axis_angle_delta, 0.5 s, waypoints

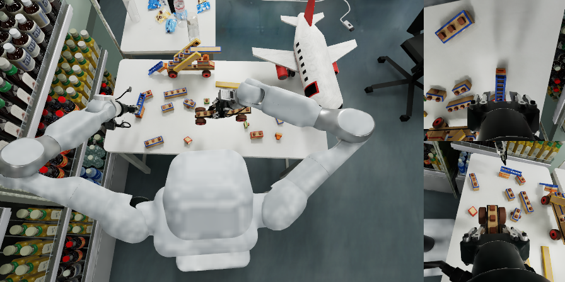R 453 -33 190, 12 53 -84, 99 -4 12, 31. L 556 341 105, 47 -13 -87, 22 97 -3, 49. Camera -27 -25 1216, 32 -1 -95, -6 -100 -1

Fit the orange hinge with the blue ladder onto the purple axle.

right position: -0.1 -1.2 0.8; rotation: -0.41 0.49 -0.77 8.3; gripper: 0.0
left position: 0.7 0.0 -1.3; rotation: 0.41 -0.38 -0.83 2.7; gripper: 4.7
